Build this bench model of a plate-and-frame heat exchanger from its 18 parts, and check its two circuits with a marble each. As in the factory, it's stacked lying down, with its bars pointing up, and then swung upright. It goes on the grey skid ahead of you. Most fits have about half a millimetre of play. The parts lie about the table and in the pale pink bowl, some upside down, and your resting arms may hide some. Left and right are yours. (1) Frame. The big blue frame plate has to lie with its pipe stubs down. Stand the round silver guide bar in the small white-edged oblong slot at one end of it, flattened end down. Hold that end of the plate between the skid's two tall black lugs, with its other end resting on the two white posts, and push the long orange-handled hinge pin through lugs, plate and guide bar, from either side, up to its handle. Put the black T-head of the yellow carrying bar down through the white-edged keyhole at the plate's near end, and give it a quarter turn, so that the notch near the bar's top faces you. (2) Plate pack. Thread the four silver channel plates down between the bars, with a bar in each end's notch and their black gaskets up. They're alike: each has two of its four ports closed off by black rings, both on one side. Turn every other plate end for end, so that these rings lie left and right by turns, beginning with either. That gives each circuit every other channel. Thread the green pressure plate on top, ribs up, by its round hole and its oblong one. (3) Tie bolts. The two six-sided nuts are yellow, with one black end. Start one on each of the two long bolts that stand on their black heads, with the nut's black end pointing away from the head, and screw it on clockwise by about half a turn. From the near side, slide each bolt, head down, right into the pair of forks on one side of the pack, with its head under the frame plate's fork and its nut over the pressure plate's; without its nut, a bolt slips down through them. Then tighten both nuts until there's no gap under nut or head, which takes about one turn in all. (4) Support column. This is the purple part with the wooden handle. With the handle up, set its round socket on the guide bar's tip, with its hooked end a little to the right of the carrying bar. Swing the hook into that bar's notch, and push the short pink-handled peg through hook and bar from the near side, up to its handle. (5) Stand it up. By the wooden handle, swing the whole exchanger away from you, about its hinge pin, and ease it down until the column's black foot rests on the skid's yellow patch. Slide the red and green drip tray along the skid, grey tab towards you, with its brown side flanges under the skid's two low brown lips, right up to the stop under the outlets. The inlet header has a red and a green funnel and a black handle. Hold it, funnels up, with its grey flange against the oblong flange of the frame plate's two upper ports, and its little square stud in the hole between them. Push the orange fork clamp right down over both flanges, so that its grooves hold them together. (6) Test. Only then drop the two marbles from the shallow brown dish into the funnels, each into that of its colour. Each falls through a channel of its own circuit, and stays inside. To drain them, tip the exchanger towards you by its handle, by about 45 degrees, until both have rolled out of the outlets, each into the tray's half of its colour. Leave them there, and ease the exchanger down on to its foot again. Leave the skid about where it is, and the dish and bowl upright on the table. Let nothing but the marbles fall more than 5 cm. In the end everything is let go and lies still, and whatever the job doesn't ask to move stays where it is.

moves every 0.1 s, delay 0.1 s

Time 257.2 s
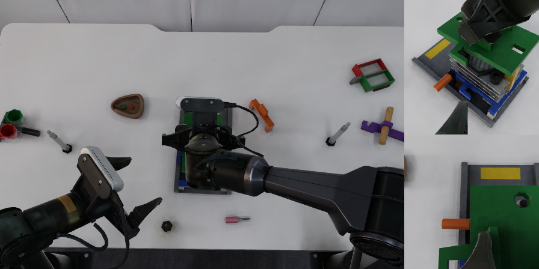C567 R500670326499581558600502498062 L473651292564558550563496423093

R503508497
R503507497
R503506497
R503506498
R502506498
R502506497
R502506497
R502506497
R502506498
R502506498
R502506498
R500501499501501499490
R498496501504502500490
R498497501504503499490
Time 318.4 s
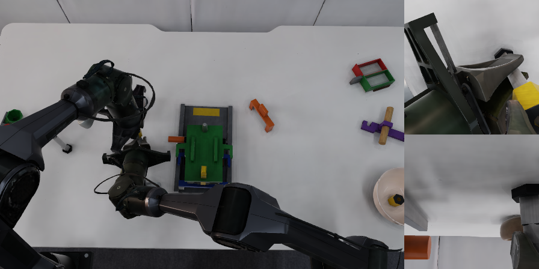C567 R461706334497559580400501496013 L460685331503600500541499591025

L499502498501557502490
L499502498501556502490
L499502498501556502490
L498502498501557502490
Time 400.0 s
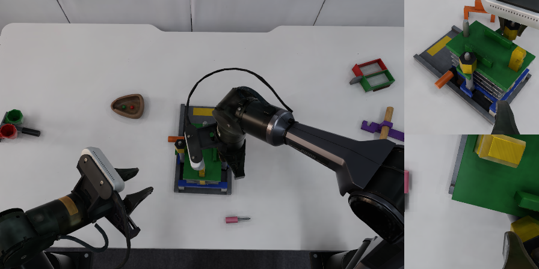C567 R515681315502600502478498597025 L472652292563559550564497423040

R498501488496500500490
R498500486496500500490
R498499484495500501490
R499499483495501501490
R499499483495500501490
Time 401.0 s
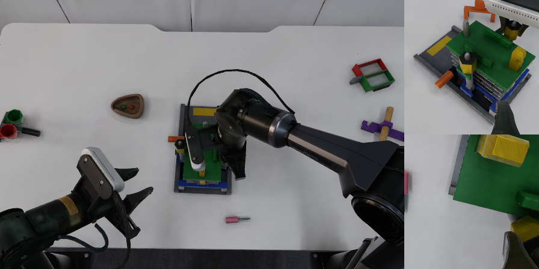C567 R515681315501600503478497598025 L472652292563559550564497423040

R500500486495500499490
R500499488495500499490
R501499490496500499490
R500499492497500500490
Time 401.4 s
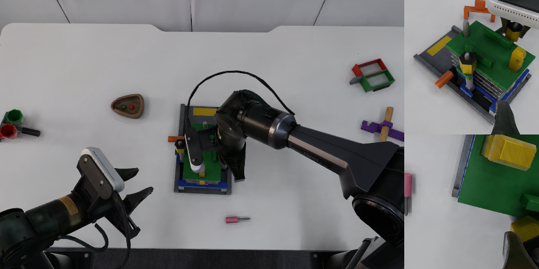C567 R515682314501600502478498598025 L472652292563559550564497423040

R500499493
R500500494
R502502498
R502502502
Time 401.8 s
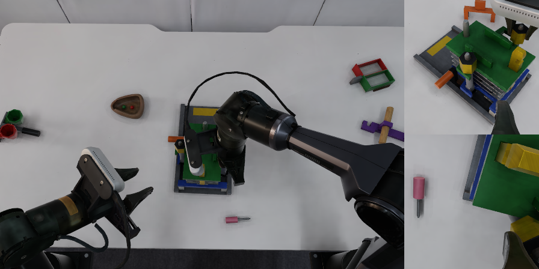C567 R514681311500600499479501598025 L472652292563559550564497423040

R502502502
R502502502
R502502502
R502502502
R502501502
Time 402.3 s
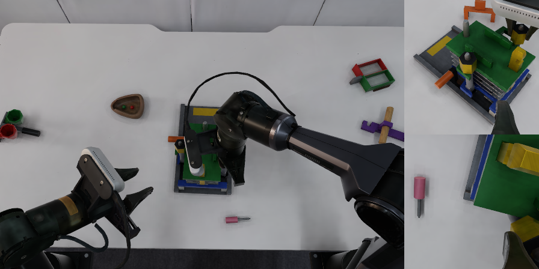C567 R514681311500600499479501598025 L472652292563559550564497423040

R501501502
R501501502
R501501502
hold
hold
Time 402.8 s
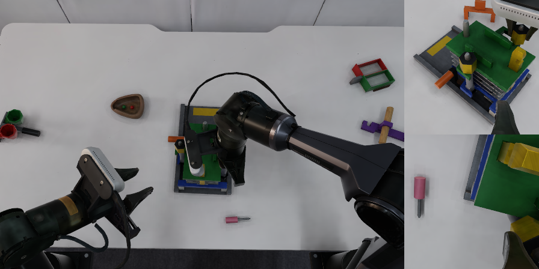C567 R514681311500600499479501598025 L472652292563559550564497423040

R506500500500495499490
R509500499501492499490
R511500498501490499490
R508499500501492499490
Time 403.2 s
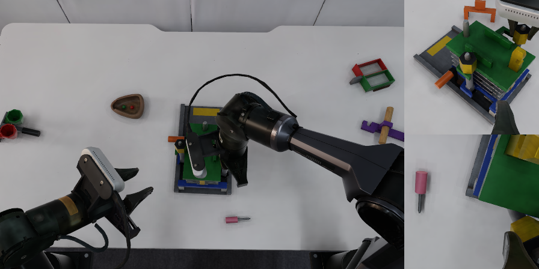C567 R516682310501600499473501596025 L472652292563559550564497423040

R507498500501493500490
R508498499501493500490
R509498498501493500490
R509499498501492500490
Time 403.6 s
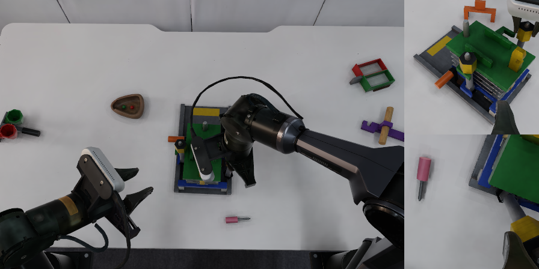C567 R519681310501600499467501594025 L472652292563559550564497423040

R508499499500493500490
R505499500500495500490
R502498501
hold
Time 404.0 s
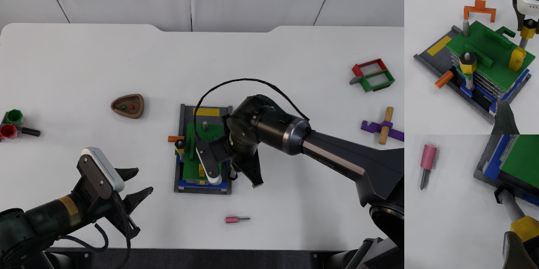C567 R521681310502600499462501592025 L472652292563559550564497423040

hold
hold
hold
R497499501
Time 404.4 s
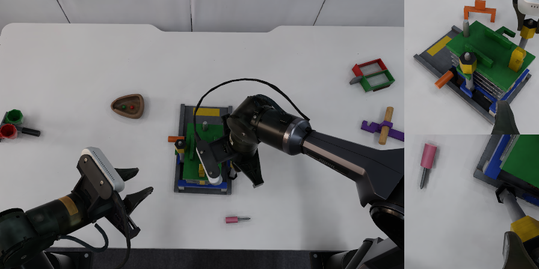C567 R521681310501600499461501592025 L472652292563559550564497423040

R493499502500501499490
R489498504
R487499506
R487501504
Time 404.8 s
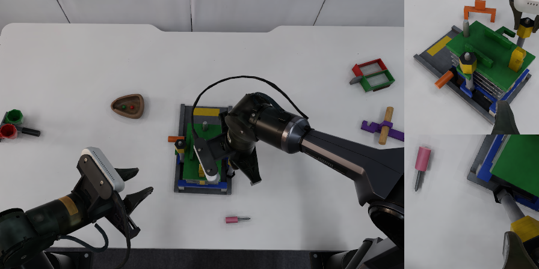C567 R518680311500600501461500592025 L472652292563559550564497423040

R487502504
R491501506
R496501507
R498502509
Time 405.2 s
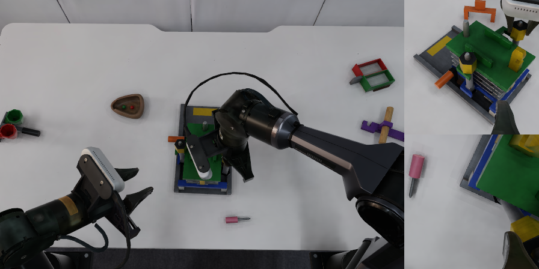C567 R516680312501600500461501592025 L472652292563559550564497423040

R498501510
R498501512502501501490
R498501514503501501490
R498501514504500501490
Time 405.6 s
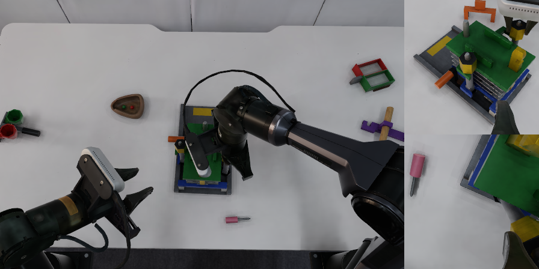C567 R516680313502600498462502592025 L472652292563559550564497423040

R498501516506500501490
R497500516508500501490
R497500515508500501490
R497500514507500501490
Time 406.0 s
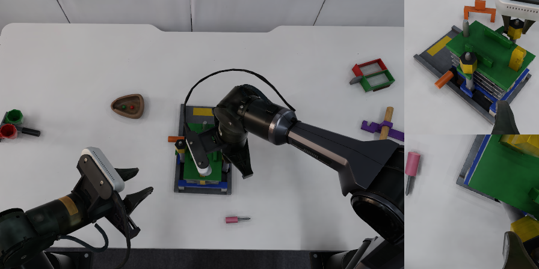C567 R516681314502600500461501592025 L472652292563559550564497423040

R498500515506500501490
R500500511504501500490
R500500511504501500490
R500500511504501500490
R499500510504500500490
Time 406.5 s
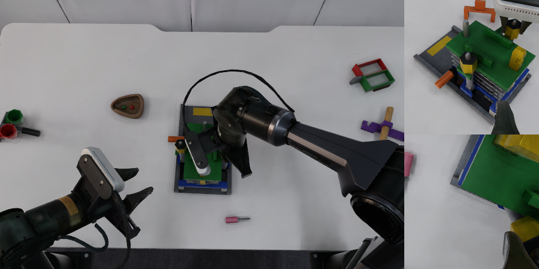C567 R515681315502600502461499592025 L472652292563559550564497423040

R499500510504500500490
R500500509504500501490
R500500509503500501490
R500500509503500501490
